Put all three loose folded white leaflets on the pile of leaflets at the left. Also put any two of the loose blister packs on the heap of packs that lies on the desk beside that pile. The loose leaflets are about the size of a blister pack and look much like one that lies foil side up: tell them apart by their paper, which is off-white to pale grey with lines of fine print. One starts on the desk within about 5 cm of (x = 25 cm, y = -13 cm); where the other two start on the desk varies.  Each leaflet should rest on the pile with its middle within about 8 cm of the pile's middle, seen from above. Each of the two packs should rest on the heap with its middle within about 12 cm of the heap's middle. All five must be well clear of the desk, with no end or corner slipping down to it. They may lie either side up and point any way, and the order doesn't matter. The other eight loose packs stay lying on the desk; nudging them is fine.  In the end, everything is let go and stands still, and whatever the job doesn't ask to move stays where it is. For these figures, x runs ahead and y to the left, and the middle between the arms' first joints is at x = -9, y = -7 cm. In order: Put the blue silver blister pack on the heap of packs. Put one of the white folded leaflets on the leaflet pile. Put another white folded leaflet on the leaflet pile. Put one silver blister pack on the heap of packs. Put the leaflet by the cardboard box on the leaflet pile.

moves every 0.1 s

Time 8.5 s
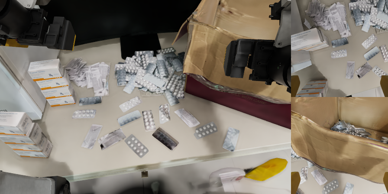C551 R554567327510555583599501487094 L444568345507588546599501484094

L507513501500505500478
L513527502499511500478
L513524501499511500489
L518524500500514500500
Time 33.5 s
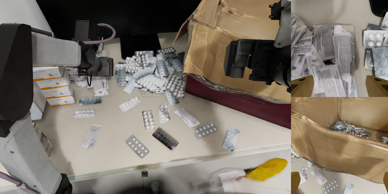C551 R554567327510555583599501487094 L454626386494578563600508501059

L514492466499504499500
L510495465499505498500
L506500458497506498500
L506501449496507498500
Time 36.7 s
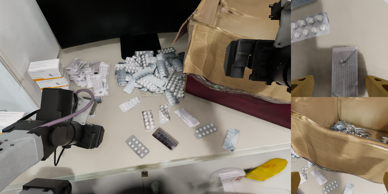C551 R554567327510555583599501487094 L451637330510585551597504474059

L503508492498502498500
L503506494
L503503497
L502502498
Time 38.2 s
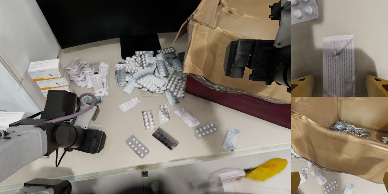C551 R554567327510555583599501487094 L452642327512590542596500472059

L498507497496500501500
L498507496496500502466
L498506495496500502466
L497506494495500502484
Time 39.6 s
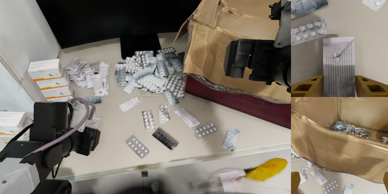C551 R554567327510555583599501487094 L452634328514576564596505472035

L499496501504499500490
hold
hold
hold
L498499500
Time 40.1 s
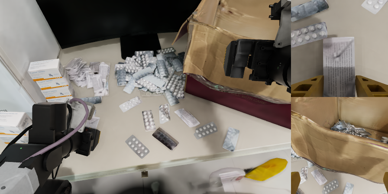C551 R554567327510555583599501487094 L452633328514575565596506472035

hold
hold
hold
hold
L499491511499497501505
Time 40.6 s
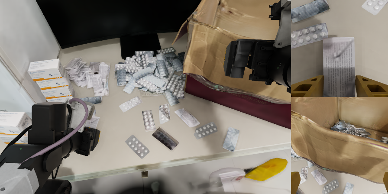C551 R554567327510555583599501487094 L452633328514574565596506473035

L500481522498495501500
L500474535498492500500
L501467546502491500500
L501470547502490499500
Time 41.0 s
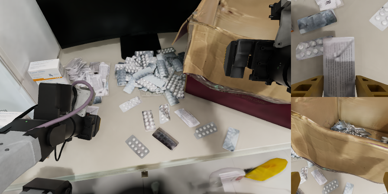C551 R554567327510555583599501487094 L452629337508578561598506479035

L502477547501490500500
L502480549501490499500
L503483551501490500500
L502485537502493499500
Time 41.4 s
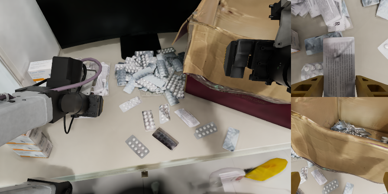C551 R554567327510555583599501487094 L452626350502581558599506488035

L502486538503493499500
L502488542503493499500
L503490551502492500500
L503490537502494500500
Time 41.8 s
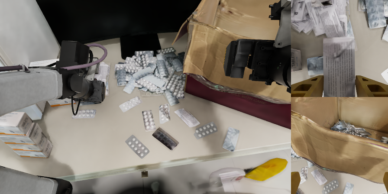C551 R554567327510555583599501487094 L453626361498582557600506494035

L502490538503494499500
L501491542503493499500
L501493550502492499500
L500494537502493500500
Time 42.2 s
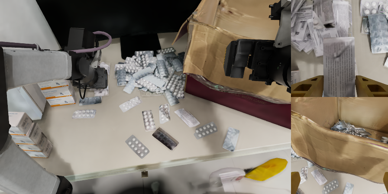C551 R554567327510555583599501487094 L453625373495582557600506500035

L497494536502493499500
L495495540501492499500
L494497549501492499500
L495497535501494499500
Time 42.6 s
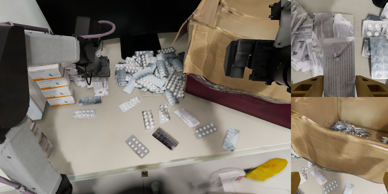C551 R554567327510555583599501487094 L454625384492582557600505506035

L488500533501493499500
L483501535501492498500
L480503539501492498500
L484504530501493498500
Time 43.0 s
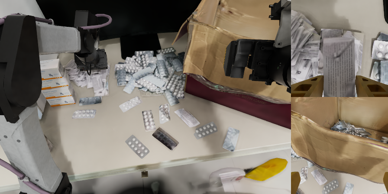C551 R554567327510555583599501487094 L449626394489583555599504513035

L487507523501495498500
L488508518501496498500
L488510516500496498500
L489508516501497497500
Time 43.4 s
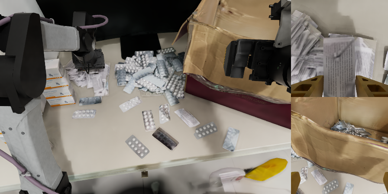C551 R554567327510555583599501487094 L445630397488584553598504517035

L493505516502498497500
L495503514502498497500
L498503513503499498500
L499504512503499498500
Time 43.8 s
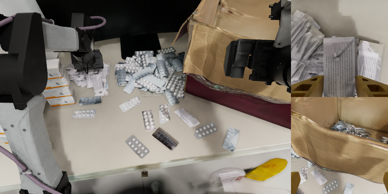C551 R554567327510555583599501487094 L444631398487583554598503518035

L499507510
L499510507
L499509506
L499508504
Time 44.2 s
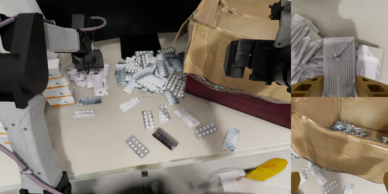C551 R554567327510555583599501487094 L444632399488583555598502519035

L499507504
L499507504
L499507504
L499507504
L499505503
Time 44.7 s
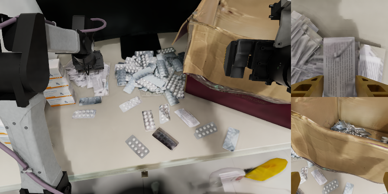C551 R554567327510555583599501487094 L444634400488583554598502519035

L500501503
L500497504
L501497503
L500497503
L500497503
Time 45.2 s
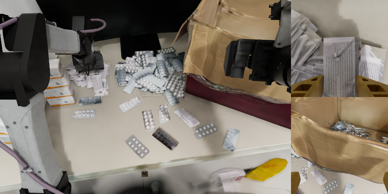C551 R554567327510555583599501487094 L444634400488583554598501519035

L500498502
hold
hold
hold
L500500500500500500515
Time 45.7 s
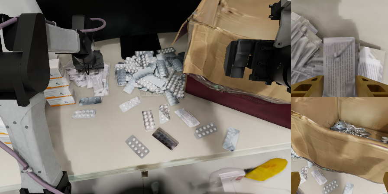C551 R554567327510555583599501487094 L444634400489583555598501519038

L500500500500500500515
L500500500500500500509
hold
hold
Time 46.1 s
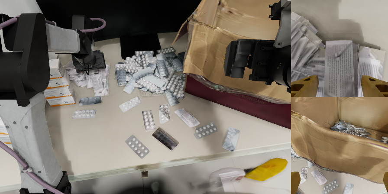C551 R554567327510555583599501487094 L444634400489583555598501519049

hold
L500492500502500500500
L500484500503500500500
L511476493504498499500
L522468485504496499500
L528469474502494499522
L534476467501493499522
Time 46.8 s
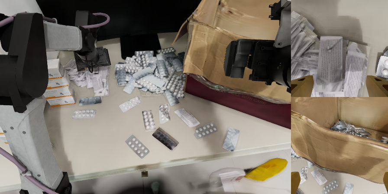C551 R554567327510555583599501487094 L450628397488582556598499522065

L531487462498491499510
L518494469498492500500
L514493467499491500500
L514490462499491500500
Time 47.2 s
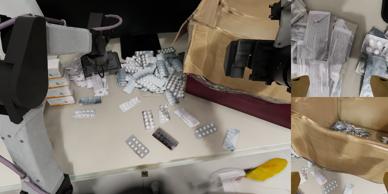C551 R554567327510555583599501487094 L457628387486585551596498528070

L518488456498491499500
L514488467500493500500
L512490467500492500500
L512494461499491500500
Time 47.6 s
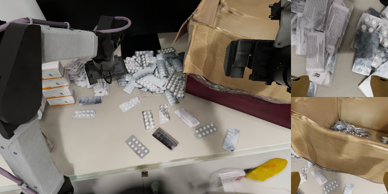C551 R554567327510555583599501487094 L463626377485587547594498534070

L516495454498491499500
L511493466500493499500
L510492467500492499500
L511495462499492500500
